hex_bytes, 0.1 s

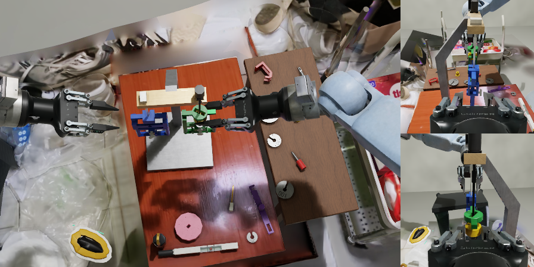R -2 1062 368, -96 26 -6, -6 0 100, 27. L -176 1044 358, 87 50 6, 8 0 -100, 38. Camera 1352, 0 95 30, 100 0 0

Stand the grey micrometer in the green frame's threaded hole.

7F080280B8037EF81DFFF800800800800800800A25
